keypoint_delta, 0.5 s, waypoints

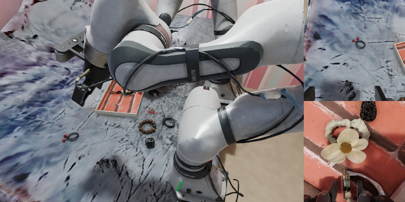R -94 728 984, -1 100 0, -46 -1 89, 33. L -198 379 461, -42 89 19, 40 -1 92, 89. Camera 767, 0 66 76, 100 0 0

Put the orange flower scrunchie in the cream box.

R570434527524498450484500548 L500500500502500504498500496
